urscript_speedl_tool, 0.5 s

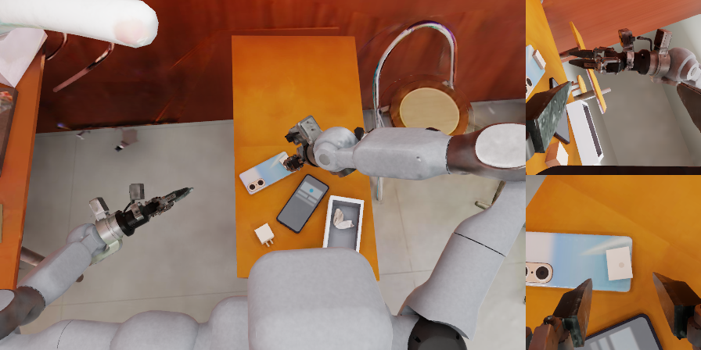R 70 1184 523, -26 91 33, 79 0 62, 53. L -203 1108 403, 88 -14 44, 2 -94 -35, 86. Camera 1273, -1 93 37, 100 1 0

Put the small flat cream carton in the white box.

speedl(in_tool([0.007, -0.001, 0.042, 0.00, 0.00, 0.00]), a=5) # right
rq_move(99) # right
speedl(in_tool([0.000, 0.000, 0.000, 0.00, 0.00, 0.00]), a=5) # left
rq_move(3) # left
